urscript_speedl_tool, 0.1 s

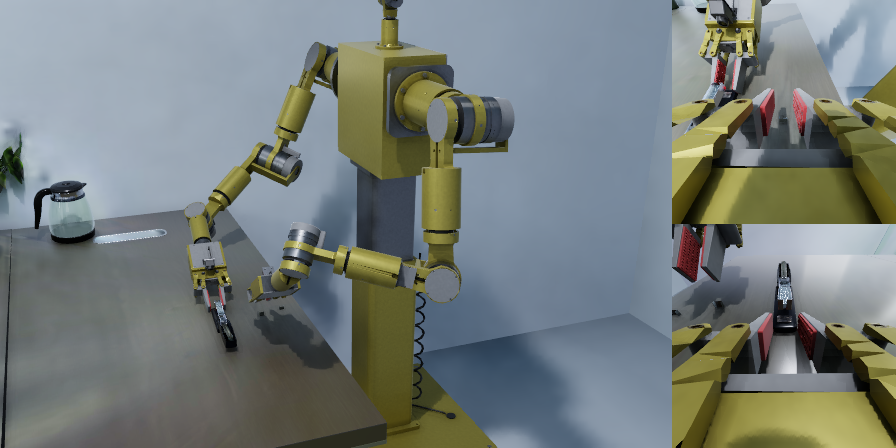R -301 855 1755, 27 40 -87, -96 0 -30, 28. L -180 816 1718, -28 55 79, 94 1 33, 21. Base. Camera 872, 0 34 94, 100 0 0

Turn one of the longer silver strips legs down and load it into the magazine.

speedl(in_tool([0.000, 0.000, 0.000, 0.00, 0.00, 0.00]), a=5) # right
rq_move(204) # right
speedl(in_tool([-0.003, 0.066, 0.011, 0.00, 0.33, -0.02]), a=5) # left
rq_move(187) # left
set_base([0.000, 0.000, 0.00])
